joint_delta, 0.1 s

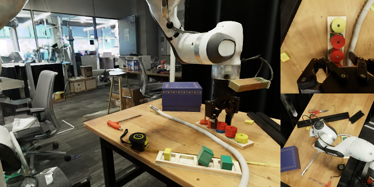R joints 17 39 -19 -97 16 132 -85, 670 -1 39, -2 -1 -100, -97 26 2, 62. Camera 67 -297 316, 61 76 -24, 77 -63 -4

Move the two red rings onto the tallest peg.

R497501504497507515495501
